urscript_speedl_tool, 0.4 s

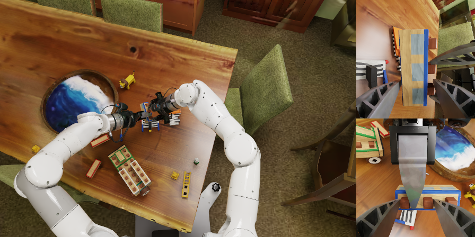R -140 1091 513, -66 75 4, -29 -31 91, 45. L -162 1110 504, 69 59 42, 66 -75 -4, 45. Camera 1285, -1 91 41, 100 1 0

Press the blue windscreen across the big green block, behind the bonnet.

speedl(in_tool([-0.001, -0.001, 0.000, 0.00, 0.00, 0.00]), a=5) # right
rq_move(153) # right
speedl(in_tool([-0.001, 0.001, -0.017, 0.00, 0.00, 0.00]), a=5) # left
rq_move(113) # left
